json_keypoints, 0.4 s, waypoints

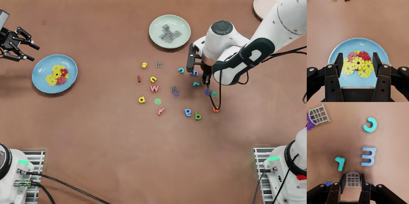R 383 -248 13, 1 0 -100, 98 -19 1, 36. L 429 456 163, -17 -77 -62, -98 22 0, 53. Camera -214 -5 1083, 42 -1 -91, -2 -100 0
{"right": {"points": [382.6, -247.9, 132.5, 356.1, -242.7, 12.3, 410.5, -253.4, 12.7]}, "left": {"points": [449.6, 548.2, 236.7, 393.3, 463.8, 163.0, 464.3, 448.0, 162.8]}}

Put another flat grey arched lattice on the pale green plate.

{"right": {"points": [384.3, -248.1, 149.9, 375.2, -246.2, 29.9, 394.8, -250.1, 30.0]}, "left": {"points": [449.6, 548.1, 236.7, 393.1, 463.7, 163.0, 464.4, 447.8, 162.8]}}
